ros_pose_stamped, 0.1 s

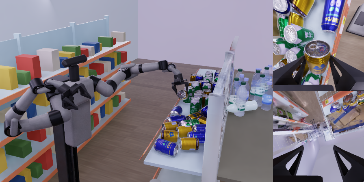R 319 -244 278, 93 4 -36, 8 95 30, 89. L 501 524 114, 36 -13 -92, -89 -33 -30, 65. Base. Camera 1210 -1174 795, -50 79 -34, 84 53 0
right_pose: {position: {x: 0.3190, y: -0.2444, z: 0.2779}, orientation: {x: 0.120, y: 0.815, z: 0.105, w: 0.557}}
right_gripper: {position: 0.0889}
left_pose: {position: {x: 0.5013, y: 0.5245, z: 0.1144}, orientation: {x: -0.794, y: 0.575, z: -0.188, w: 0.056}}
left_gripper: {position: 0.0648}
base: {forward: 0.0000, left: 0.0000, turn_left: 0.000}

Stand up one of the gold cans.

right_pose: {position: {x: 0.3190, y: -0.2444, z: 0.2780}, orientation: {x: 0.121, y: 0.815, z: 0.105, w: 0.558}}
left_pose: {position: {x: 0.5011, y: 0.5297, z: 0.1165}, orientation: {x: -0.813, y: 0.509, z: -0.279, w: 0.052}}
left_gripper: {position: 0.0522}
